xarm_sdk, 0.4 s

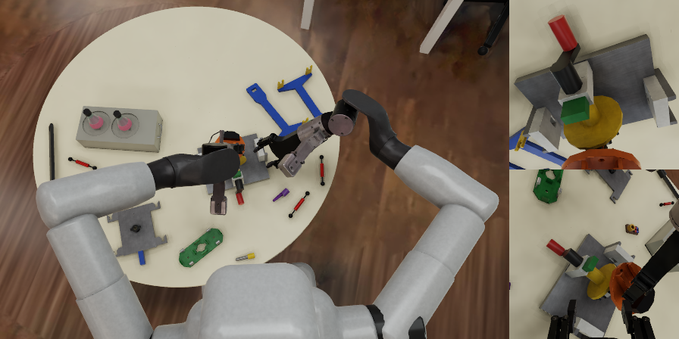R 446 -60 185, -4 73 -69, 65 54 54, 51. L 505 39 142, 49 -9 -87, 18 98 0, 40. Camera 63 -4 1176, 33 -2 -94, -11 -99 -2
right.set_servo_cartesian([445.9, -60.0, 185.0, 142.0, -29.3, 150.7])
right.set_gripper_position(613)
left.set_servo_cartesian([505.4, 38.8, 142.1, -180.0, 29.9, 169.9])
left.set_gripper_position(482)

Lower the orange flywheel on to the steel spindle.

right.set_servo_cartesian([445.9, -60.2, 184.8, 142.0, -29.2, 150.7])
right.set_gripper_position(615)
left.set_servo_cartesian([506.2, 38.3, 135.3, -179.7, 30.1, 170.0])
left.set_gripper_position(0)
